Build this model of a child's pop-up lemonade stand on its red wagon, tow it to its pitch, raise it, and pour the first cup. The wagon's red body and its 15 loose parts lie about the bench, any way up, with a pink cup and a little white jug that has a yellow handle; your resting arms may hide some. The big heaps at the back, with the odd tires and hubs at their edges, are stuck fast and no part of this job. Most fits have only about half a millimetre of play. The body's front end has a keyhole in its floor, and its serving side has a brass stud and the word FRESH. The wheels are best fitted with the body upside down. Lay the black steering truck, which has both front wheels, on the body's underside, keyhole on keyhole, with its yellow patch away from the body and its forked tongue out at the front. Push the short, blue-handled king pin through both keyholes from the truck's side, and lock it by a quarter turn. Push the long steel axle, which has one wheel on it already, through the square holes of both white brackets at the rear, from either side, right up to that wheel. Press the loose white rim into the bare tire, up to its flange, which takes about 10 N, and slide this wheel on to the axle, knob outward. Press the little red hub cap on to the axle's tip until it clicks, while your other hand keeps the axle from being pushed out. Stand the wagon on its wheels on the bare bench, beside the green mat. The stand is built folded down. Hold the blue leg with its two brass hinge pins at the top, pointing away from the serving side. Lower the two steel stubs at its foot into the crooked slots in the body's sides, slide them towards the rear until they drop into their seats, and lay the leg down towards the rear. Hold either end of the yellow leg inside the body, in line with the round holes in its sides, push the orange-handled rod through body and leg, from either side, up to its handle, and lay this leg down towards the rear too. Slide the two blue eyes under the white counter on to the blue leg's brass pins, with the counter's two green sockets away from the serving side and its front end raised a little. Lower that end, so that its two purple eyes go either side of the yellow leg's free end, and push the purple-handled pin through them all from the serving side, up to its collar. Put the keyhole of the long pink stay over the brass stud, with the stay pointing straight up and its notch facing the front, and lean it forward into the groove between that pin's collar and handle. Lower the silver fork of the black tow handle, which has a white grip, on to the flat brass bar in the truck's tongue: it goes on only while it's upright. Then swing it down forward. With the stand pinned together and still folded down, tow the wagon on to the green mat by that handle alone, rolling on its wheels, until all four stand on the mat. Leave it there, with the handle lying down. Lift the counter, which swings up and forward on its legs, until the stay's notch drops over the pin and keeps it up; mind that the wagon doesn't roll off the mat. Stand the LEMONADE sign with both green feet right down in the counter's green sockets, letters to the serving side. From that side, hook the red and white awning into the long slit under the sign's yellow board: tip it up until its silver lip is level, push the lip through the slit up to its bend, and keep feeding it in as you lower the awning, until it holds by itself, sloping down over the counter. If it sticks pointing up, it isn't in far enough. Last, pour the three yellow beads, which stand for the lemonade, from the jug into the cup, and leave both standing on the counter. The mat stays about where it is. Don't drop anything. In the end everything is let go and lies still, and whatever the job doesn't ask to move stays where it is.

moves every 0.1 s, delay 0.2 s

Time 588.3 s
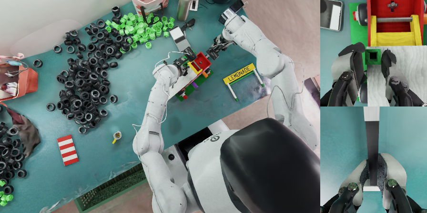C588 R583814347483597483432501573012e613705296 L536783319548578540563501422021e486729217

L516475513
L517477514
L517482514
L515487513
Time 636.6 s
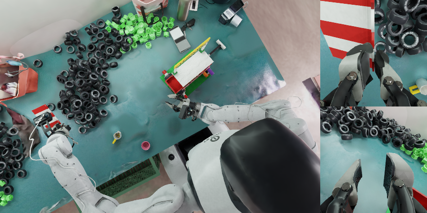C588 R506777270405497531531471591031e641749250 L379760239469588537584507553003e445706151

L530501520511499495498
L531502520510499495498
L531502521510499495498e510517495
L531501521511499494498e511519496
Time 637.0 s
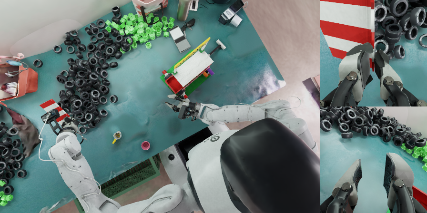C588 R506776270405497531531471591031e640749250 L391760247475583550583492555003e447709147

L532500521512499494498
L531500521511499494498
L532501521510499493498
L531500521510499493498
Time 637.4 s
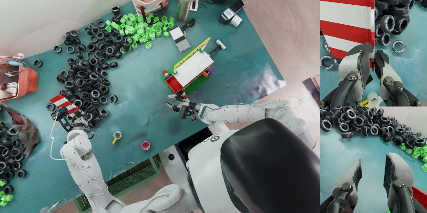C588 R506776270405497531531471591031e640749250 L403760256480576562581477554003e451716146

L531500521511500494498
L531500521511500493498
L531500521510500492498
L530499521510500493498
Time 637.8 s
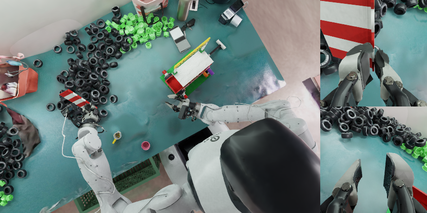C588 R506776270405497531531471591031e640749250 L416760265487567573577461550003e456723146

L531500521510500493498
L533501521510500492498
L532501521510501492498
L532500521510501492498
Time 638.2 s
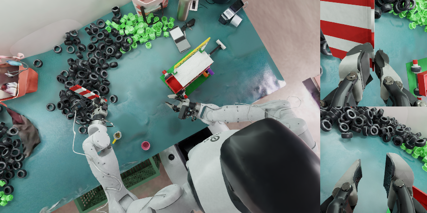C588 R506776270405497531531471591031e640749250 L428760273493557582572446544003e462730148

L532500521510501491498
L533500521509501491498
L531501521509501492498
L532499522510502492498
